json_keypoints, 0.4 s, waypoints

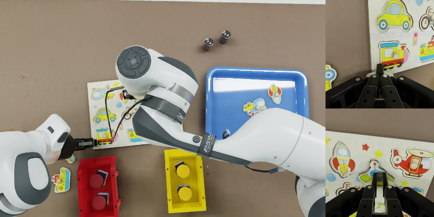R 584 38 31, 1 -1 -100, 21 -98 1, 12. L 429 207 19, 7 -45 -89, 9 -89 45, 1. Camera 423 -11 867, 14 0 -99, 0 -100 1
{"right": {"points": [582.7, 39.3, 151.1, 580.1, 54.2, 31.0, 586.9, 22.7, 31.3]}, "left": {"points": [420.9, 260.5, 126.3, 429.9, 197.7, 24.0, 428.1, 215.9, 14.7]}}

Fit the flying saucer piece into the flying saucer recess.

{"right": {"points": [585.1, 39.2, 146.1, 582.5, 49.4, 26.1, 587.2, 29.7, 26.1]}, "left": {"points": [421.0, 260.4, 109.0, 427.0, 200.3, 4.8, 425.1, 218.7, -3.9]}}
